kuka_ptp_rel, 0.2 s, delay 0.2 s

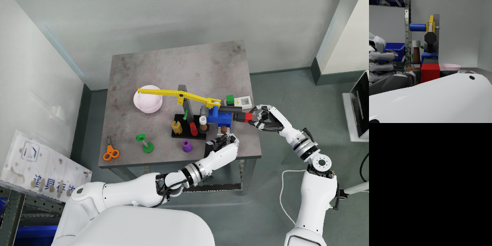R joints -38 -17 -7 -58 -9 -11 53, 555 -186 104, 1 95 31, 100 -2 2, 24, tips -39 127 189, -45 170 207, -50 121 152, -70 125 143, -91 130 136. L joints -60 15 -76 -98 -118 -9 -25, 495 -99 52, 87 -2 -49, -4 -100 -2, 13, tips 22 104 201, 22 154 212, 33 118 159, 55 122 155, 77 127 151. Camera 123 -129 908, 44 18 -88, 9 -98 -15

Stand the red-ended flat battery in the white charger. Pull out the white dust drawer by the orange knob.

R: GRIP(0.0)
L: PTP_REL {A1 0.14, A2 0.04, A3 0.03, A4 -0.08, A5 -0.02, A6 0.03, A7 -0.09}
L: GRIP(30.0)
L: SET_thumb({thumb_x -0.2, thumb_y -4.9, thumb_z 0.8})
L: SET_index({index_x 0.0, index_y 5.0, index_z 1.3})
